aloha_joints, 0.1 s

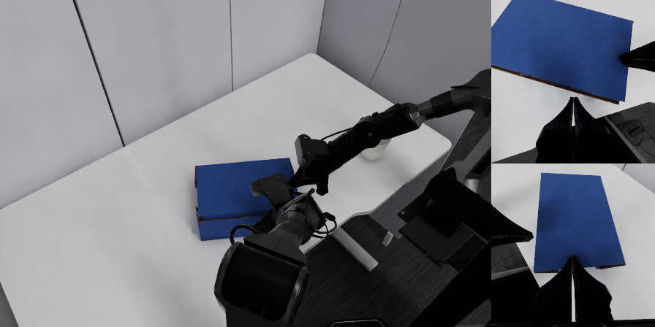R joints 43 89 -44 30 15 -40, 257 -30 115, 36 54 -76, 82 -58 -2, 0. L joints -62 86 -40 41 33 -78, 213 72 98, 48 -15 -86, -28 -96 1, 0. Camera -128 424 879, 51 -40 -76, -62 -79 0
[-1.082, 1.501, -0.703, 0.712, 0.577, -1.363, 0.00, 0.743, 1.551, -0.771, 0.531, 0.261, -0.698, 0.00]

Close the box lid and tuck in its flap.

[-0.920, 1.392, -0.804, 0.370, 0.639, -0.990, 0.00, 0.728, 1.472, -0.811, 0.408, 0.394, -0.378, 0.00]
